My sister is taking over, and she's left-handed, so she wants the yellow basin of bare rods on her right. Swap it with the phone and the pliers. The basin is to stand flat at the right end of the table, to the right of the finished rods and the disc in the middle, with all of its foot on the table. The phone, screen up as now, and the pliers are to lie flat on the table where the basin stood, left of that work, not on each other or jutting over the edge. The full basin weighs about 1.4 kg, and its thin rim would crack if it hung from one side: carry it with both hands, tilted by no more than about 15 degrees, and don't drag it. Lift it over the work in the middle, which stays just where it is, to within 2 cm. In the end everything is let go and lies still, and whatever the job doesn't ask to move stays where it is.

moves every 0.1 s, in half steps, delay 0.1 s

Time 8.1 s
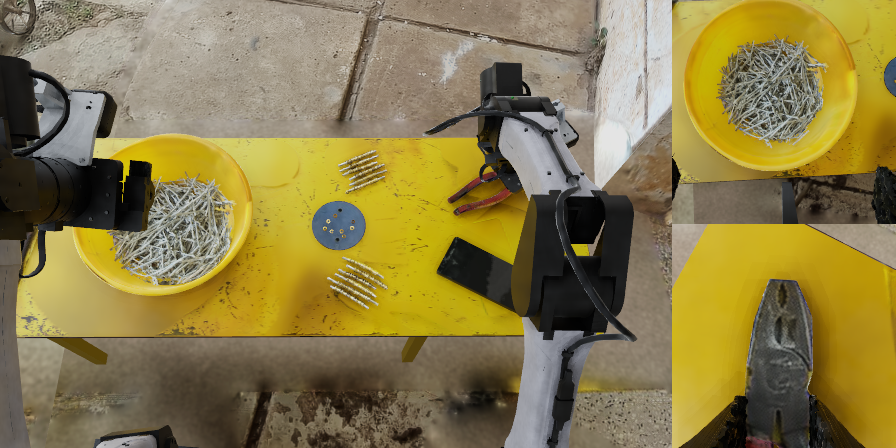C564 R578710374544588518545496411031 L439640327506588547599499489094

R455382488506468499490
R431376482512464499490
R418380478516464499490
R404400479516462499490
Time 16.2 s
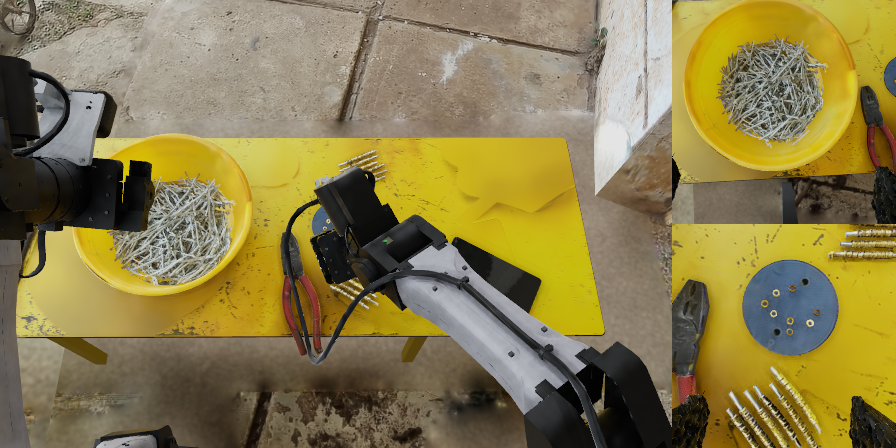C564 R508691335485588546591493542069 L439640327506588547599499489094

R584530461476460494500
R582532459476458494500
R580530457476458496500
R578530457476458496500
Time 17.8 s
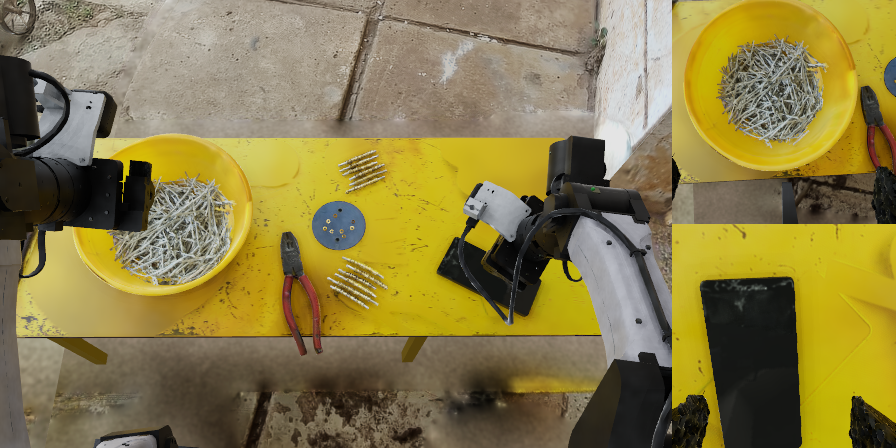C564 R560693332485595526555487582069 L439640327506588547599499489094

R497522472478490516500
R499522472478492516500
R501522472478494516500
R499522472478494516500
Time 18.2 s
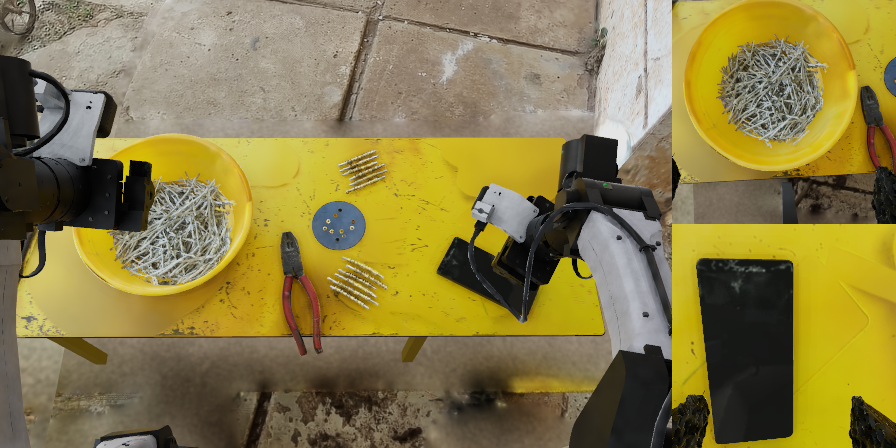C564 R563693331485596524551487585069 L439640327506588547599499489094

R499522472478494516500
R492522473478494518500
R486520473478496518500
R482520472480498518500
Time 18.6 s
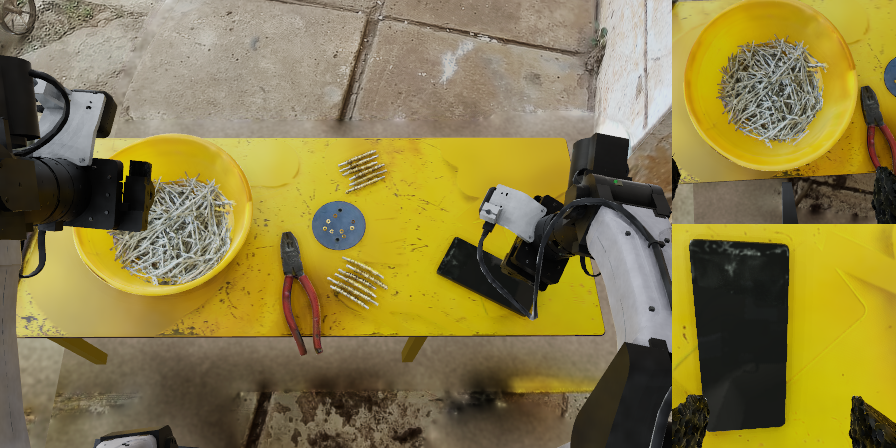C564 R566694331485596522549488586069 L439640327506588547599499489094

R480520472480500518500
R480520472480500518500
R480520472480500518500
R482518474482500516500
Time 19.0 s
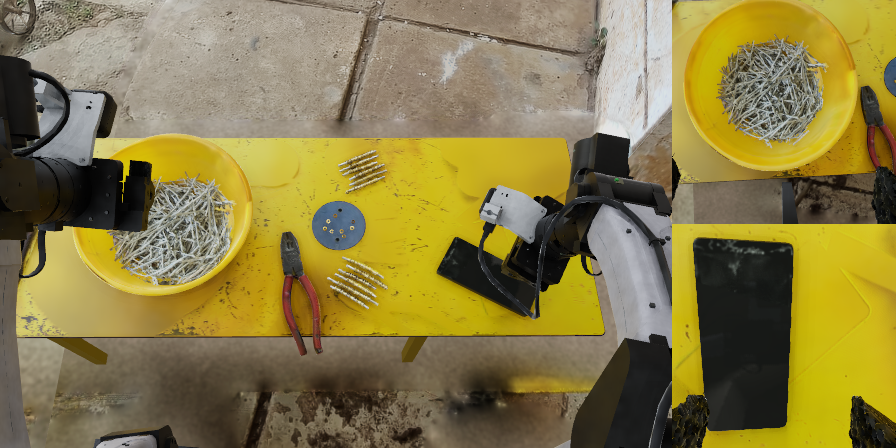C564 R565694331483596520549490587069 L439640327506588547599499489094

R486510481487500513500
R489502487493500507500
R495500493
R498500496
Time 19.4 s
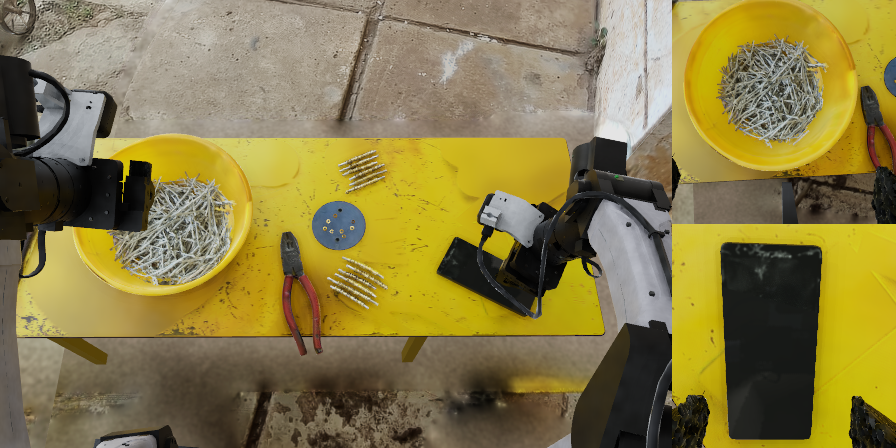C564 R563696328477596514549499587069 L439640327506588547599499489094

hold
hold
hold
hold
R494526499500500500524
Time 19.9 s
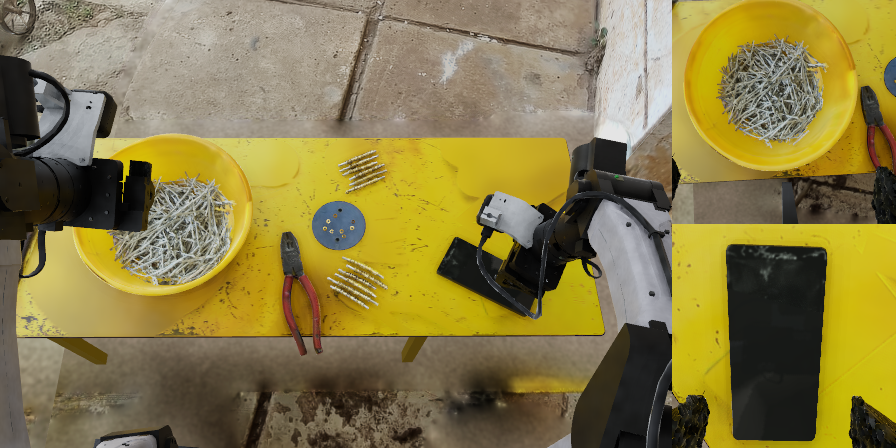C564 R563696328477596514549499587069 L439640327506588547599499489094

R490546501500502500524
R488550499500502500513
R488554505
R487548513
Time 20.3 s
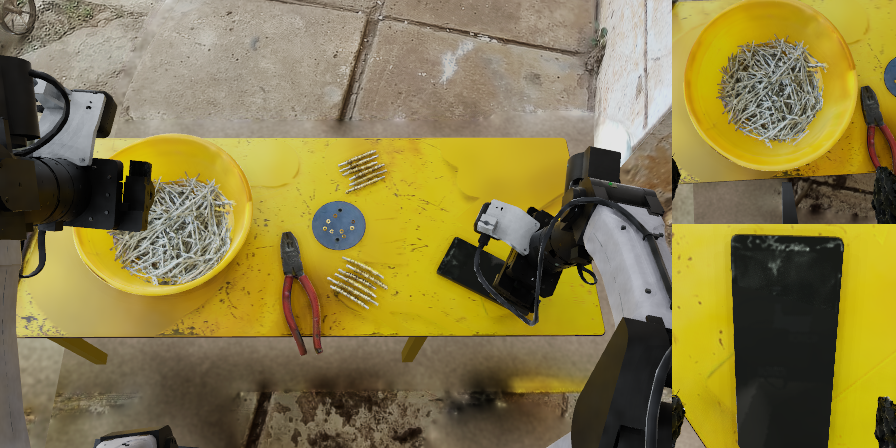C564 R563700326476596512549501587093 L439640327506588547599499489094

R484546517
R485542515
R487536513
R487532513
